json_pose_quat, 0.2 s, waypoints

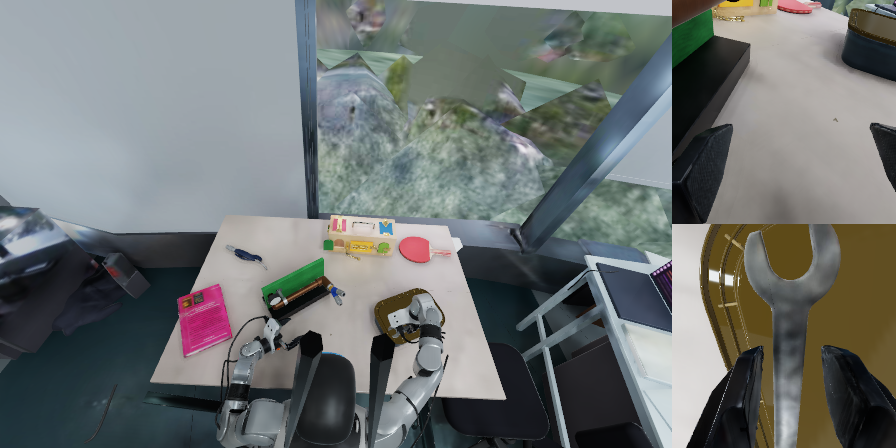R 333 -262 86, -1 7 -100, 96 29 1, 33. L 293 136 84, 66 -72 -22, -69 -70 19, 83. Camera -89 -6 1034, 69 3 -72, 8 -100 4
{"right": {"position": [0.333, -0.262, 0.086], "rotation": [0.025, -0.594, -0.804, -0.025], "gripper": 0.033}, "left": {"position": [0.293, 0.136, 0.084], "rotation": [0.304, 0.742, -0.243, 0.545], "gripper": 0.083}}

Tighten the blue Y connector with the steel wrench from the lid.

{"right": {"position": [0.332, -0.263, 0.085], "rotation": [0.028, -0.597, -0.801, -0.022], "gripper": 0.012}}
